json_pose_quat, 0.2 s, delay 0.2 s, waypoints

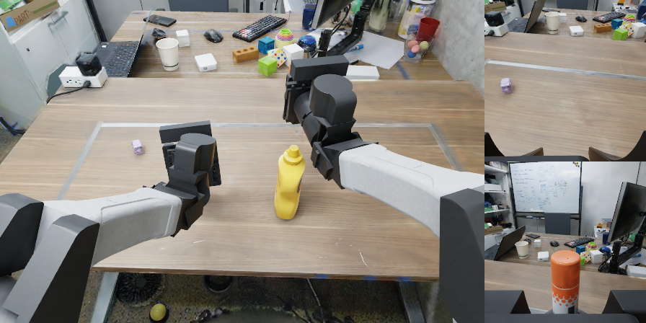R 589 -64 231, 98 19 -2, 19 -98 -1, 24. L 485 151 100, 90 17 -40, 19 -98 1, 55. Camera 12 26 638, 68 3 -73, 2 -100 -1
{"right": {"position": [0.589, -0.064, 0.231], "rotation": [0.071, -0.711, -0.068, -0.696], "gripper": 0.024}, "left": {"position": [0.485, 0.151, 0.100], "rotation": [0.050, -0.832, -0.081, -0.547], "gripper": 0.055}}

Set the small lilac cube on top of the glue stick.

{"right": {"position": [0.582, -0.005, 0.236], "rotation": [0.073, -0.709, -0.069, -0.698], "gripper": 0.000}, "left": {"position": [0.517, 0.202, 0.103], "rotation": [0.053, -0.833, -0.083, -0.545]}}
